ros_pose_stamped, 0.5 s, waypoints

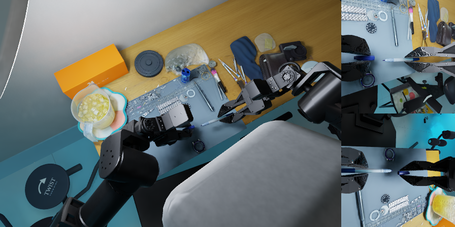R 289 -169 69, -2 64 -77, 100 3 1, 10. L 292 -53 63, 0 -65 -76, -100 0 0, 11. Camera 159 60 808, 26 -9 -96, -33 -94 0
right_pose: {position: {x: 0.2888, y: -0.1687, z: 0.0693}, orientation: {x: -0.653, y: -0.676, z: -0.240, w: 0.243}}
right_gripper: {position: 0.0097}
left_pose: {position: {x: 0.2920, y: -0.0532, z: 0.0627}, orientation: {x: 0.664, y: -0.664, z: 0.244, w: 0.242}}
left_gripper: {position: 0.0107}

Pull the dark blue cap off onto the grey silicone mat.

right_pose: {position: {x: 0.2451, y: -0.1881, z: 0.0219}, orientation: {x: -0.602, y: -0.721, z: -0.218, w: 0.262}}
right_gripper: {position: 0.0000}
left_pose: {position: {x: 0.2920, y: -0.0526, z: 0.0160}, orientation: {x: 0.666, y: -0.663, z: 0.242, w: 0.242}}
left_gripper: {position: 0.0000}
